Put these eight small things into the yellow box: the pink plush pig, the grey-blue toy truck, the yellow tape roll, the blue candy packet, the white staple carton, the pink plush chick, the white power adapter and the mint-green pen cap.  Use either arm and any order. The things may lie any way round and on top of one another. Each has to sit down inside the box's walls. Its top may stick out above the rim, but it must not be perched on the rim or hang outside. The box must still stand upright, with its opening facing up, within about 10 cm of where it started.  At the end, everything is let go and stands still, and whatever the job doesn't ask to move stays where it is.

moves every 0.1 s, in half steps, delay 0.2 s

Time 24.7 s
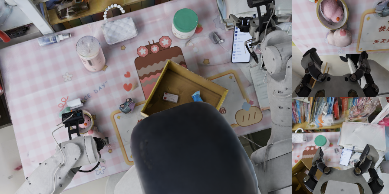C581 R579771361478556580597502526121e602773243 L447807255498599512597499525119e398738189

L498576506
L499576502
L497566501
L499546502
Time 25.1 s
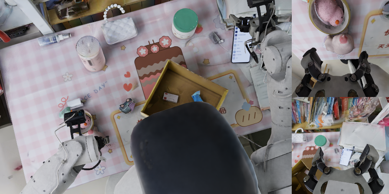C581 R579771361478556580597502526121e602773243 L446818257497599513597499525119e400742189

L500530500
L500514500e515516492
L501506498e511512493
hold
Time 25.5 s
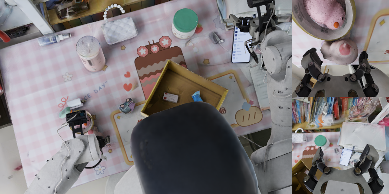C581 R579771361478556580597502526121e602773243 L446826258497599512597499525119e403746188

hold
hold
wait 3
L500500500500498500460
L500500500500498500460
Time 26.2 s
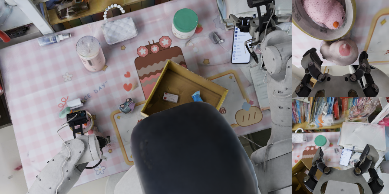C581 R579771361478556580597502526121e602773243 L446826257498599512597499525119e404747187

L500500500500500500460
L500500500500500500460
L500500500500500500460
L500500500500500500460
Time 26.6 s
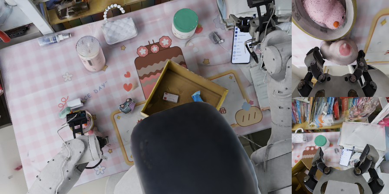C581 R579771361478556580597502526121e602773243 L446827257497599512597499526106e404747187

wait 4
L499482496
L501464490
L522438496501510498490
L542422507503518499490
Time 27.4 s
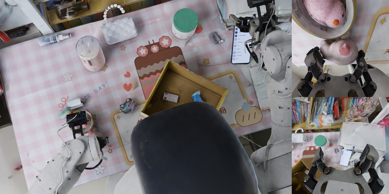C581 R579771361478556580597502526121e602773243 L447825256498599512597499526106e404747188

L577418530506530495490
L605420545506540494490
L623418557507544492490
L624418558505544491490
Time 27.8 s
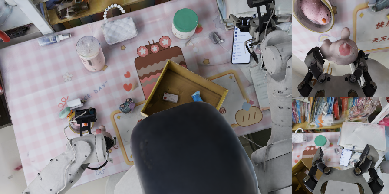C581 R579771361478556580597502526121e602773243 L457811258501599512599497512106e402744196

L615416561506542495490
L613418562505538497490
L613420560501534496490
L615422561497530495490
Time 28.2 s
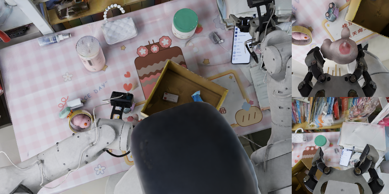C581 R579771361478556580597502526121e602773243 L483795268512599510598490483104e407740226

L615442561497526495490
L616460559497524497490
L591508543496518499490e582484559
L566548535496514499490
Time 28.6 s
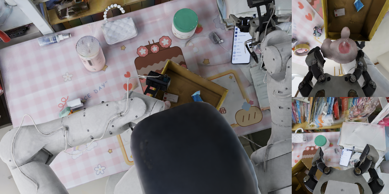C581 R579771361478556580597502526121e602773243 L507782279518598504592485463102e422731250

L531600516496510499490
L513630504496506499490
L498636493e512544481
L498626493e514536483
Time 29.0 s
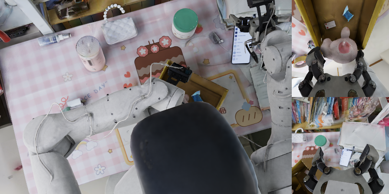C581 R579771361478556580597502526121e602773243 L519794285520598501588483455101e434734256

L495602496
L497586495
L499560496
L499542496
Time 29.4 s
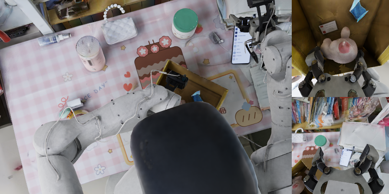C581 R579771361478556580597502526121e602773243 L519817285520598500587482455101e437742252

L501520498
L500508500
L498508499
L498508499
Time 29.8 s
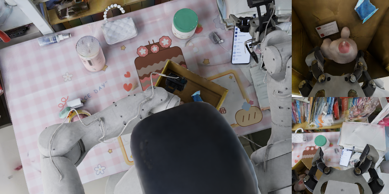C581 R579771361478556580597502526121e602773243 L519823285520598499588482455101e438744251

L498508499
L498506499
L498506499
L499508497
L499508497
L498506499
L498506499
L499508497
L499508497
L498506499500500500520
L498504499500500500520
L499488497500500500517
L498466499
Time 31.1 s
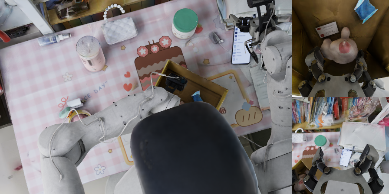C581 R579771361478556580597502526121e602773243 L519823285520598499587482455110e438744251

L499426502
L499396504
L490390505511498499500
L478398504518492502500
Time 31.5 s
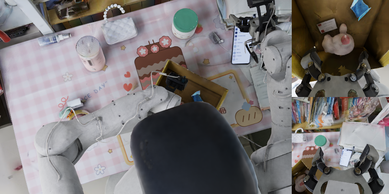C581 R579771361478556580597502526121e602773243 L519814284519598498588482455120e436741252

L442434490527488502500
L417464483531488501500
L384502468533486502500
L371522462537486503500
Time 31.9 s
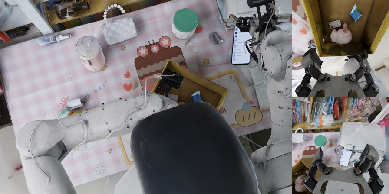C581 R579771361478556580597502526121e602773243 L511798284518597514591489460120e425734250

L360534450530478503500
L363534449527472502500e411516340
L366534452527456502500e453564288
L373536450525442499500
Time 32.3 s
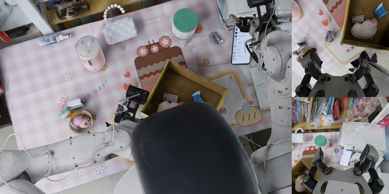C581 R579771361478556580597502526121e602773243 L485801279512590542596500471120e406735228

L380536448526432498500e549584247
L369536451531424501500e599572237
L364536447532420504500e625552252
L353540442532418506500e644532273
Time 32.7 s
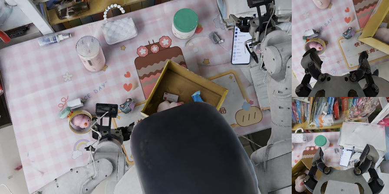C581 R579771361478556580597502526121e602773243 L466804274498580560600502501120e405747193

L367542437521432507500e629510320
L393540439511450505500e605496371
L452528460501478503500
L490506491
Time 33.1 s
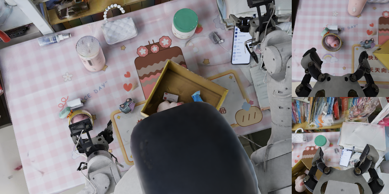C581 R579771361478556580597502526121e602773243 L446808268471568568591499541120e423754162

hold
hold
hold
hold
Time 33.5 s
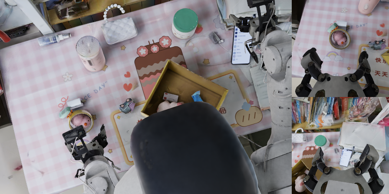C581 R579771361478556580597502526121e602773243 L443811265466567566589499546120e429753156

L497508510
L492516519
L483532534e541528509
L475542547e557538513
L473544540
L477538535
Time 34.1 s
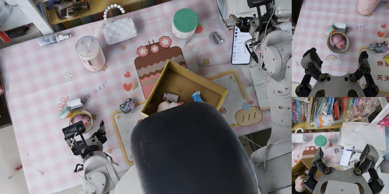C581 R579771361478556580597502526121e602773243 L441815270467567567590499545120e432756158

L485524527e531520514
L490516518e536516507
L494510506
L496506501
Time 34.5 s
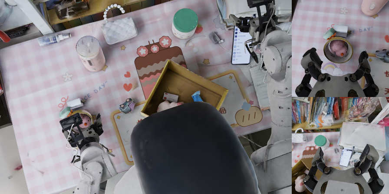C581 R579771361478556580597502526121e602773243 L438821277467567567589499545120e439761161

hold
hold
hold
L500500500501500498460
L500500500501500498460
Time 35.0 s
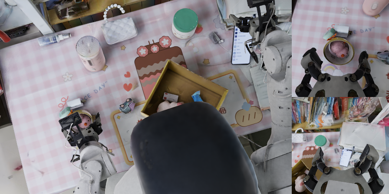C581 R579771361478556580597502526121e602773243 L437822277467567566589499546120e441762161

L500500500500500500460
L502500501500500500460
L502500501500500500460
L500498500500500500460
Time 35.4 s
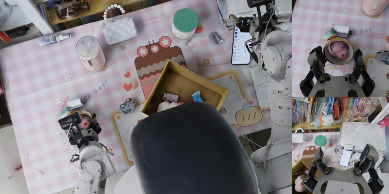C581 R579771361478556580597502526121e602773243 L437822277467567566589499546093e441762161

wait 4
L503494497
L504488493
L507476483
L510466476e520486471
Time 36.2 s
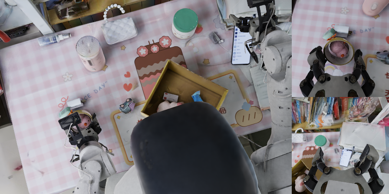C581 R579771361478556580597502526121e602773243 L437821277467567566589499546093e441761160

L516452467e527480460
L519444460
L515452467
L510464476
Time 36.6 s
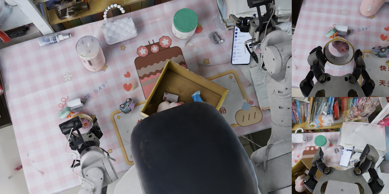C581 R579771361478556580597502526121e602773243 L439814272467567566589499545093e443759155

L504482489e524494484
L503494497e526500491
hold
hold
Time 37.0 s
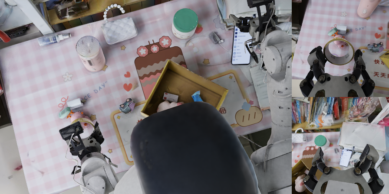C581 R579771361478556580597502526121e602773243 L441808268467567566589499545093e444755151

hold
L515492505
L531486510
L565470520496516499490
L588460527490534499490e504524528
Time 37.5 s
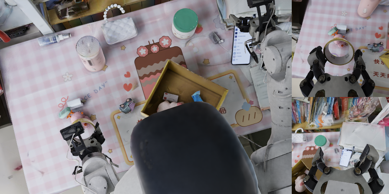C581 R579771361478556580597502526121e602773243 L443807268466568566589500546093e446756151

L610446536485554500490e491534550
L622440540482562498490
L626432546481568500490
L626430547483568501490
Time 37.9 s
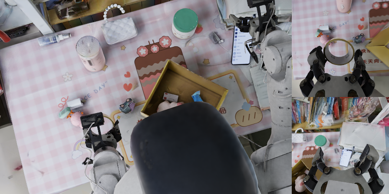C581 R579771361478556580597502526121e602773243 L461801272486575564598502519093e446761159

L628432553487560500490
L577458536496532499490
L528482517501508498490e533510523
Le518502495
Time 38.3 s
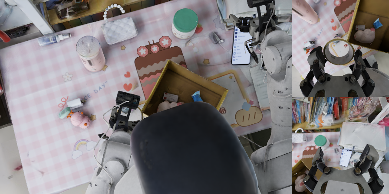C581 R579771361478556580597502526121e602773243 L485789280512583555597502476093e447771181

hold
hold
Le488500505
Le479500508
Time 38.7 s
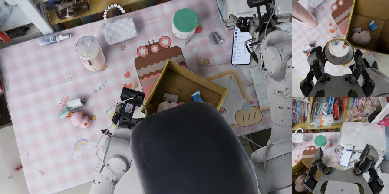C581 R579771361478556580597502526121e602773243 L487788281513583555597502475093e452772182

Le474500511
Le474500511
Le474500511
Le472500510
Le521500494
Le521500494
hold
